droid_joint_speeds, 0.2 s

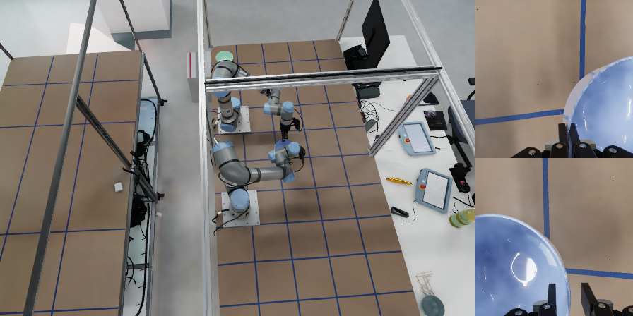R joints 106 -96 127 -127 -76 17, 343 -66 137, -1 25 -97, 0 -97 -25, 26. L joints -104 -84 -127 -56 75 -15, 347 79 145, -1 -26 -97, 1 -97 26, 4. Camera -41 -992 2051, 2 45 -89, 100 -7 -1

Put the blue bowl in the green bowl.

[-0.07, -0.16, -0.10, 0.28, 0.00, -0.07, 0.50, 0.00, -0.01, 0.00, 0.00, 0.00, 0.00, 1.00]
